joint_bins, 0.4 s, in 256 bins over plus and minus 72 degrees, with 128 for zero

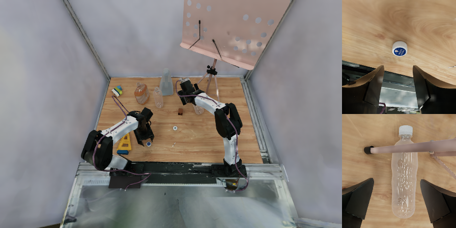R joints 31 120 92 -23 24 -1, 477 -107 89, 70 -7 -71, 25 -91 33, 85. L joints -28 82 49 -57 0 -53, 166 189 59, -1 1 -100, 43 -90 -1, 51. Camera -146 8 964, 49 3 -87, 1 -100 -3

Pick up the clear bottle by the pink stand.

128 128 128 129 128 128 236 128 128 128 128 128 128 145
